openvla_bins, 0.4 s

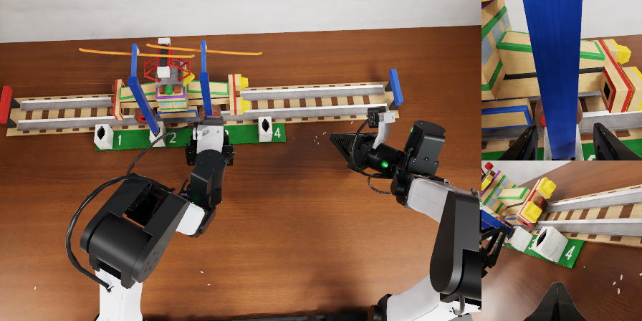R 209 -49 878, -75 -41 52, 63 -20 75, 0. L -68 -78 918, -1 -81 59, 100 1 2, 39. Camera 899, 0 -37 -93

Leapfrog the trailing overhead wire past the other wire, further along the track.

128 128 128 128 128 128 0 131 123 91 149 138 121 108
